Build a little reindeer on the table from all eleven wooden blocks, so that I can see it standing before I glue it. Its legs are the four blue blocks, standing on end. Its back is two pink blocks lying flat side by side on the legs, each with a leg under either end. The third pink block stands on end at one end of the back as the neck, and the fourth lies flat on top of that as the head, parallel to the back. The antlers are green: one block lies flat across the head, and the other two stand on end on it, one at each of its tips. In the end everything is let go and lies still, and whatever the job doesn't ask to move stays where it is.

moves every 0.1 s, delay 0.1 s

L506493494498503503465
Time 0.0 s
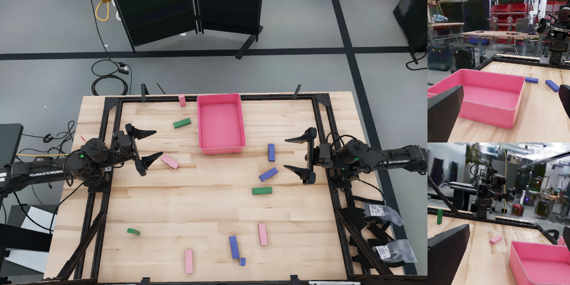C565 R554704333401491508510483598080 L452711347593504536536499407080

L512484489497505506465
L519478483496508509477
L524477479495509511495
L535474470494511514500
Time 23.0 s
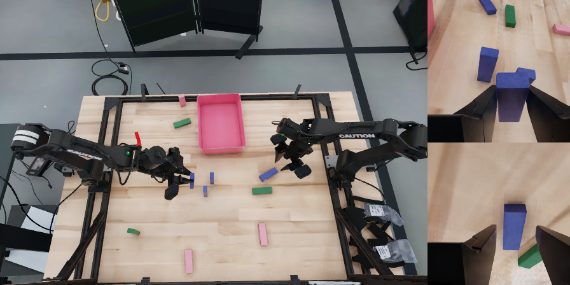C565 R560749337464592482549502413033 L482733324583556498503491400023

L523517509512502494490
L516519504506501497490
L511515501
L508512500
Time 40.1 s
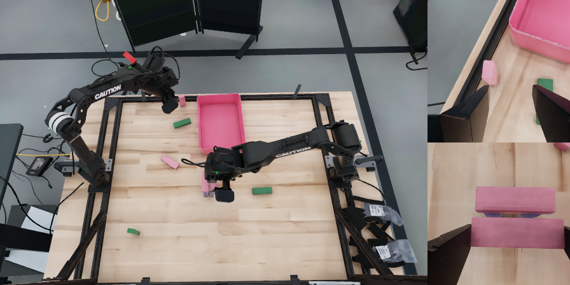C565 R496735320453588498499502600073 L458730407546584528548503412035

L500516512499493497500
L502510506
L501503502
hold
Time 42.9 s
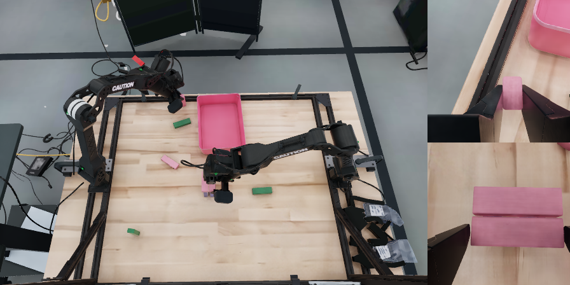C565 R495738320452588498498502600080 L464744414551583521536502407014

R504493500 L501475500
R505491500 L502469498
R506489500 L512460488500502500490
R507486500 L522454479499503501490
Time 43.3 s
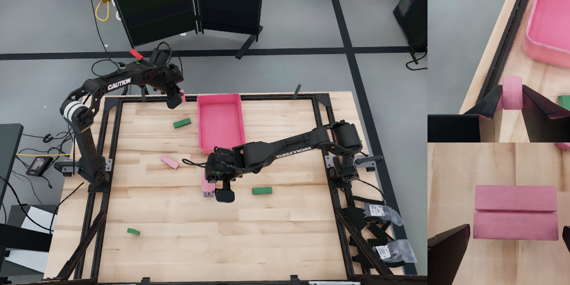C565 R497735320452588498498502600080 L466732413551583521535502406014

R512482499 L529453466499504501490
R516479498 L531455458500505501490
R529484496 L531463450500505501490
R538489494500499499500 L529468445499506501490
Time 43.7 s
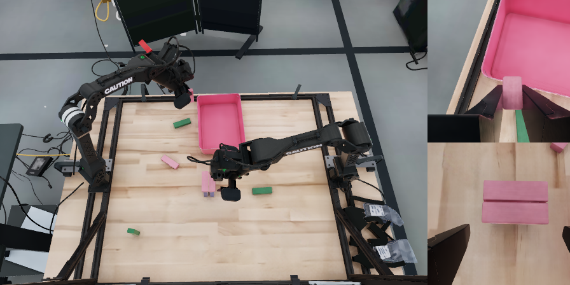C565 R504727319451587497498502600080 L479714397551585517528502404014

R547500492 L526478441499506501490
R551506491500498500500 L524485437500506501490
R553513493 L520495434500506500490
R552516495500498500500 L517502434500506500490
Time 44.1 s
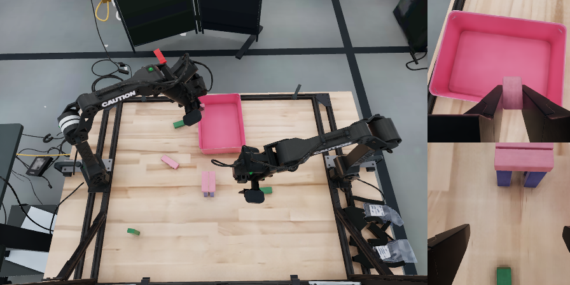C565 R524728316452588496495502600080 L489708373551585512520502402014

R551520497 L512507433499506500490
R550523498500498499500 L509506432499506500490
R540526500 L503504432500506499490
R530528500500499500500 L499502432500506499490
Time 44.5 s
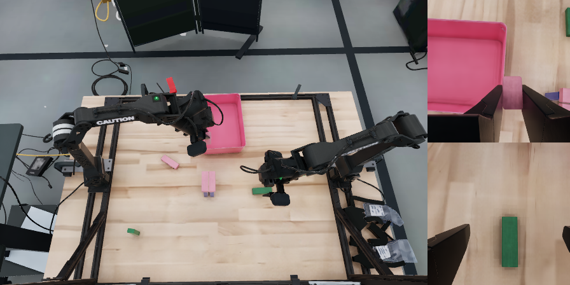C565 R543737316453588495493502600080 L493710345552585507511502401014

R516526500 L495498433500507498490
R506523500 L492496434500507498490
R499518501 L494503446499505498490
R497516501 L497511458499504499490
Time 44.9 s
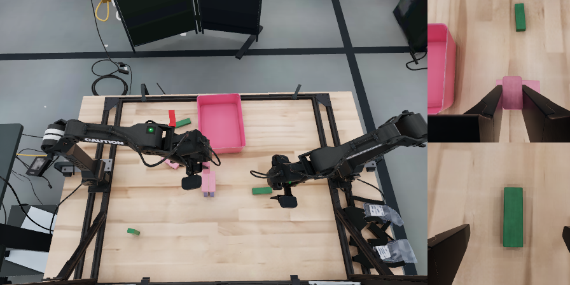C565 R547746316452588495493502600080 L492710319555584503502502400014

R497508501 L502518478
R499503500 L505521490
L506517499
L505513499
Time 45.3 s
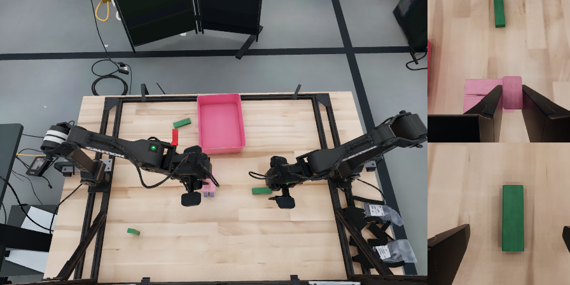C565 R547748316452588495493502600080 L493717314555584501500502400014

L503507500
L500503500
hold
hold
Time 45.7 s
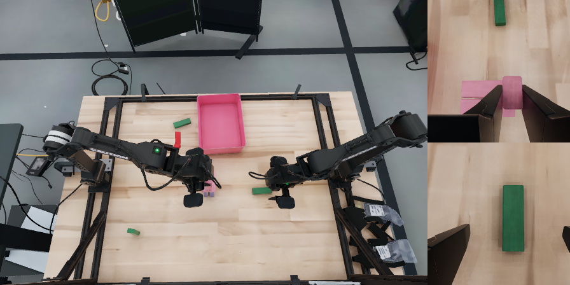C565 R547748316452588495493502600080 L494719314555584501500502400014

hold
L500501500
L499502500
L499504500500500499490
L499506499
L500505499
L500504500
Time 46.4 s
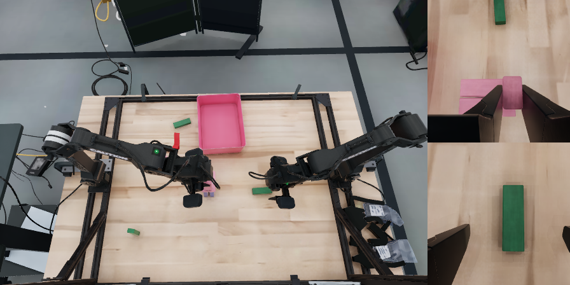C565 R547748316452588495493502600080 L493721313555583501500502400014

L500502500
hold
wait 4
L500500500500500500540
L500501500500500500540
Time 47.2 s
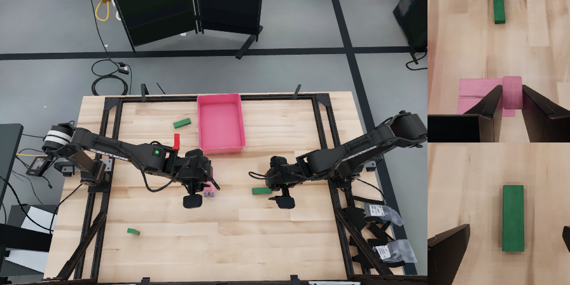C565 R547748316452588495493502600080 L493721313555583501500502400021

L500500500500500500540
L500501500500500500539
L500501500500500500525
L500500500500500500512
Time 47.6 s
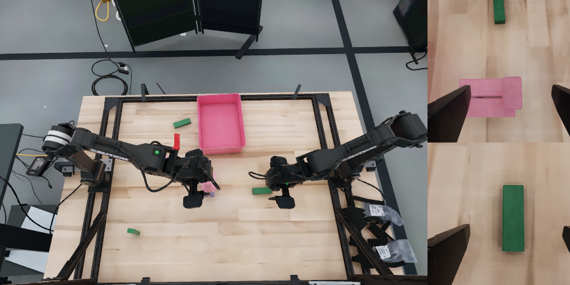C565 R547748316452588495493502600080 L493721313556583501500501400078

hold
hold
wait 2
L497496500
L494492500
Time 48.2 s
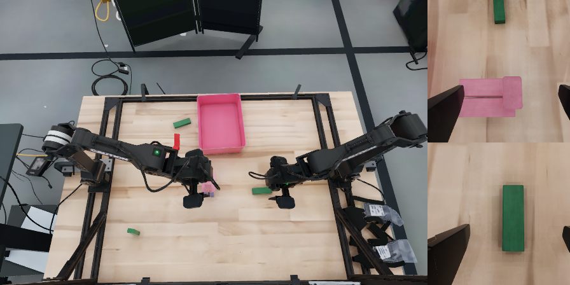C565 R547748316452588495493502600080 L493721313556583501500502400079

L490487500
L489484500
L482483504499496501500
L475485508499493502500
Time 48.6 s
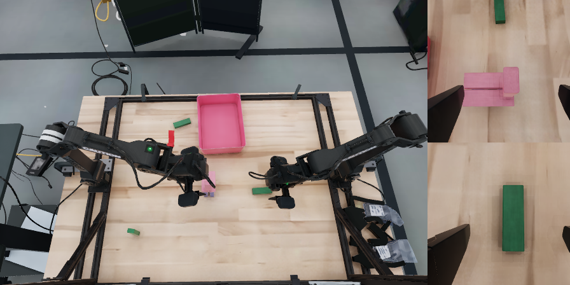C565 R547748316452588495493502600080 L488715314555583502502501400079

L468505518497482505500
L465524526496474507500
L463536530496469507500
L462536530497469505500
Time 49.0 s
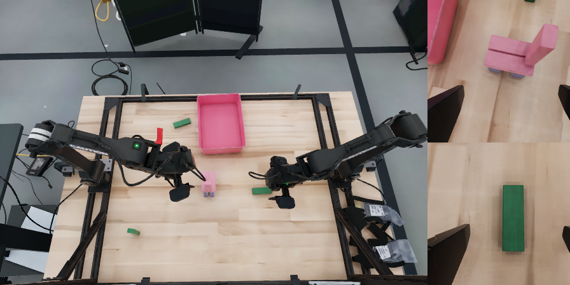C565 R547748316452588495493502600080 L475721323546588515533499405079

L460536530499469504500
L459536530499469503500
L461534528501471502500
L464533527501473501500
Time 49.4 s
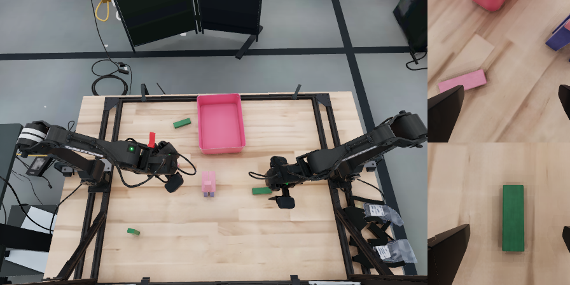C565 R547748316452588495493502600080 L458735334532590531569500428079

L476530521501481500500
L487528518501488500500
L497522512501495500500
L499519510
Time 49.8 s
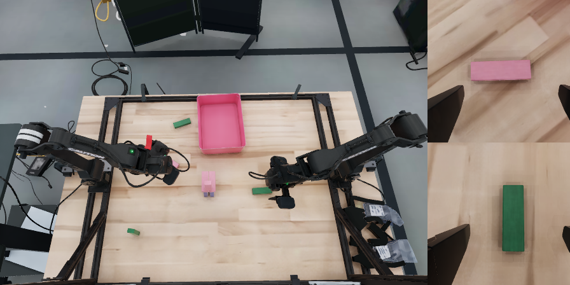C565 R547748316452588495493502600080 L451745341525589538582501443079

L500510504
L500503502
hold
hold
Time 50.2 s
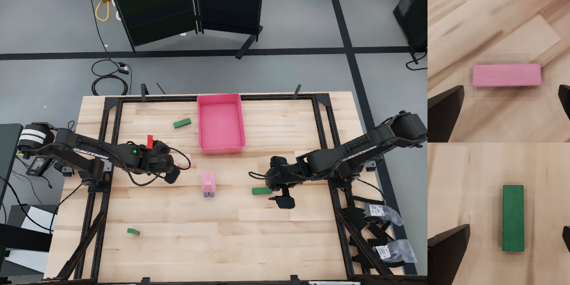C565 R547748316452588495493502600080 L452748342525589539582502443079

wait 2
L501505502500499500500
L502510503
L502514505500499500500
L503515506
L503513505
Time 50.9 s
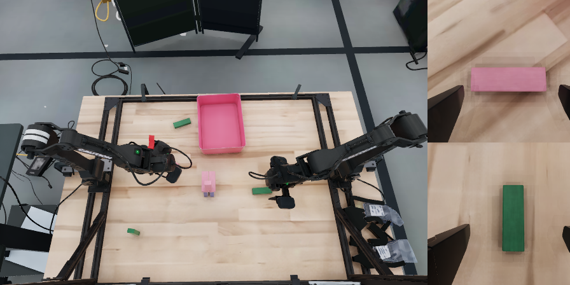C565 R547748316452588495493502600080 L453752344525589539583501444079

L503511505
L501509504
L501507503
L501506502
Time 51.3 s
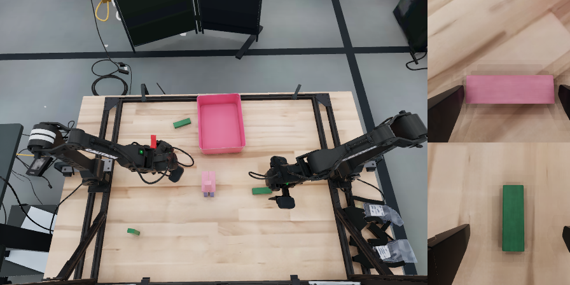C565 R547748316452588495493502600080 L454756346525589539583501444079

L501505502
L500504501
L499502500
hold
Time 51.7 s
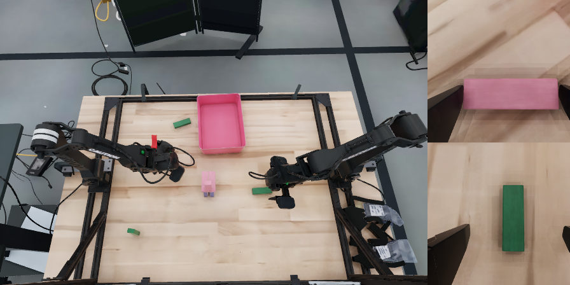C565 R547748316452588495493502600080 L454757346525589539583501444079

hold
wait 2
L499500500500499500486
L499500500500500500486
L500500500500500500491
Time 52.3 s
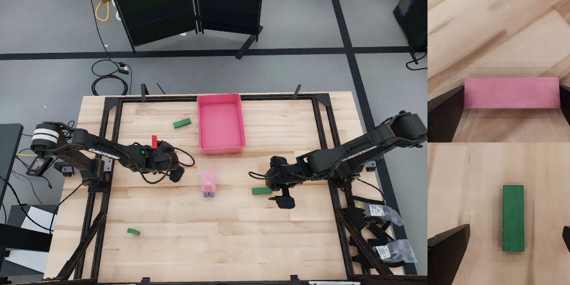C565 R547748316452588495493502600080 L454757346525589539583502444074

L500500500500500500492
L501500500500500500492
L501500500500500500493
L500493500
L500486500
L501476500
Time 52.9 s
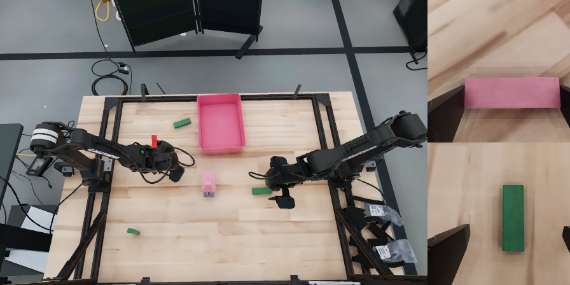C565 R547748316452588495493502600080 L454755346524589539583502444073

L502471500
L513461494499506500490
L522455487499513501490
L533451480499520501490
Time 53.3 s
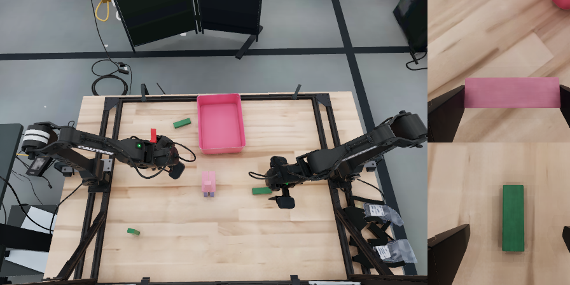C565 R547748316452588495493502600080 L459740344527589536578502437073

L538453476499523501490
L538452473499524501490
L535451472500524501490
L531450470500524500490
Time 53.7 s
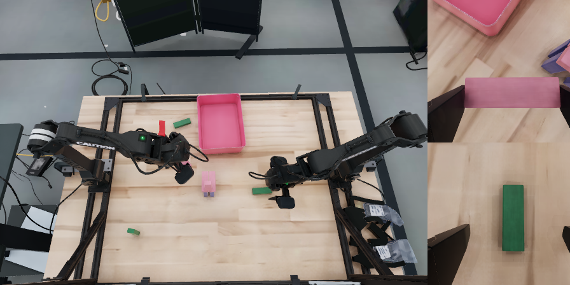C565 R547748316452588495493502600080 L474721334536590524554501416073

L529450468500526499490
L527456464501528499490
L525464461501531498490
L523489467501525498490
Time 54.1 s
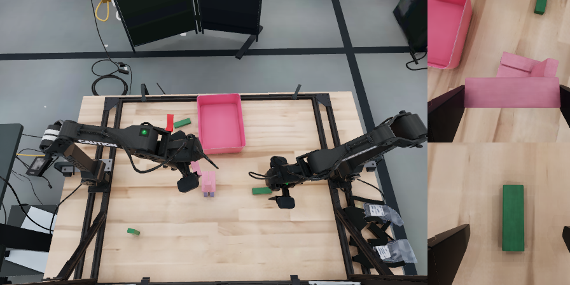C565 R547748316452588495493502600080 L486704320544589509518502402073

L522510476501519498490
L516522488501509499490
L510522495500504500490
L506517499
